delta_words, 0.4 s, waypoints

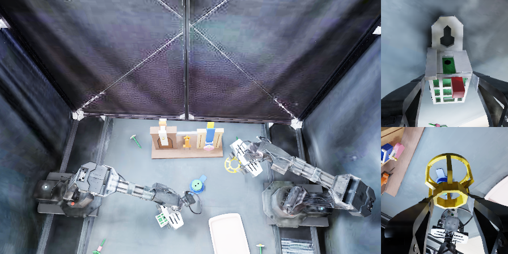R 194 1049 348, -27 96 8, 57 22 -79, 43. L -104 1242 159, -23 96 -13, 52 0 -85, 61. Camera 1267, 1 90 44, 100 -1 0

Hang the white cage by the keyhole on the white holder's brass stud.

R up 1 tipaway 0 close 43 L left 2 down 2 near 1 cw 1 open 1
